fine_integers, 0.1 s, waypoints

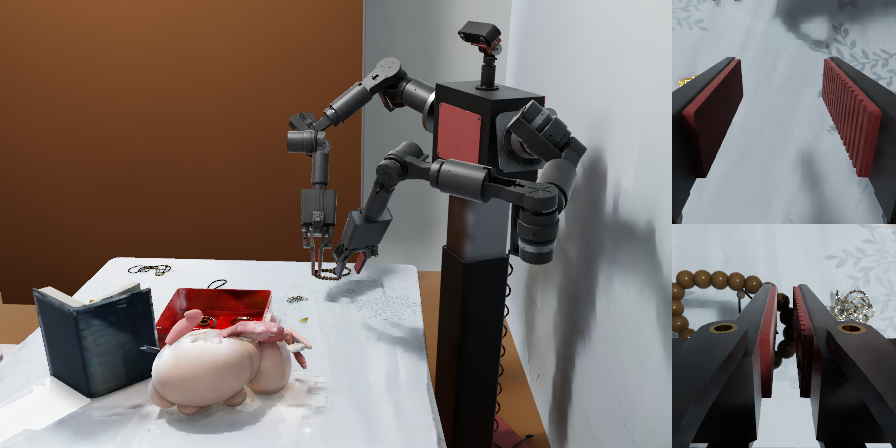R 479 88 83, 21 47 -86, 93 -37 2, 9. L 445 240 140, 4 -55 -83, -100 -8 0, 44. Camera 1024 1738 847, -32 -88 -34, -94 34 0
47895,8760,8281,-22997,-15614,-6570,881,44527,23953,14046,19763,-18150,5880,4402

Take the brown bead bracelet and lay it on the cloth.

49136,13629,9781,-21891,-16665,-6228,96,44098,19852,14546,18563,-18617,5936,4548
